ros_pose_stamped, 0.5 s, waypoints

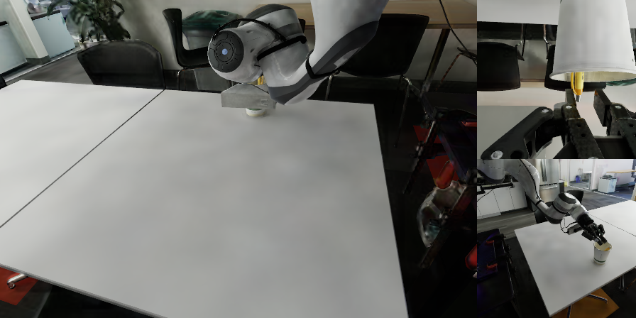R 634 -279 135, 3 -90 -44, 100 4 0, 27. Camera 460 494 427, 25 -75 -61, -96 -26 -7
pose: {position: {x: 0.6342, y: -0.2790, z: 0.1349}, orientation: {x: 0.588, y: 0.611, z: -0.367, w: 0.382}}
gripper: {position: 0.0266}

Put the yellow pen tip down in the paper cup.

pose: {position: {x: 0.6290, y: -0.2244, z: 0.2008}, orientation: {x: 0.588, y: 0.611, z: -0.370, w: 0.380}}
gripper: {position: 0.0872}
